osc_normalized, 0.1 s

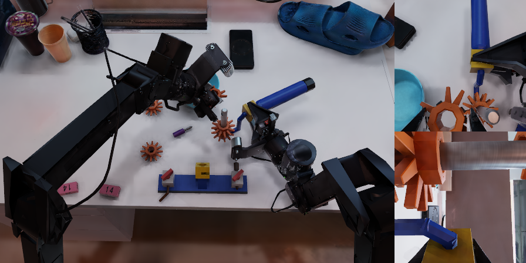R 465 -91 93, 85 53 -1, 0 1 100, 34. L 457 1 173, 37 -57 -73, -83 -55 2, 34. Camera 17 -3 843, 46 5 -89, 5 -100 -3

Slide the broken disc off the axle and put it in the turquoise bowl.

[0.000, 0.000, 0.000, 0.000, 0.000, 0.000, 0.47, 0.057, 0.024, -0.055, 0.003, 0.002, -0.002, 0.59]
